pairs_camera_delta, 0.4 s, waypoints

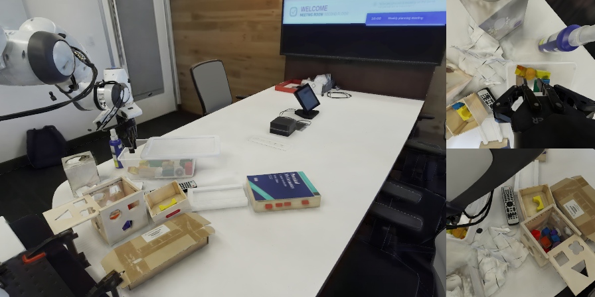R -391 1 1159, 3 87 50, -3 -50 87, 33. Camera 643, -3 -89 -45

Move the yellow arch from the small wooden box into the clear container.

position x=+70 y=-1 z=-130 rotation rx=-1.4 ry=-7.8 rz=-10.3 grip=-1
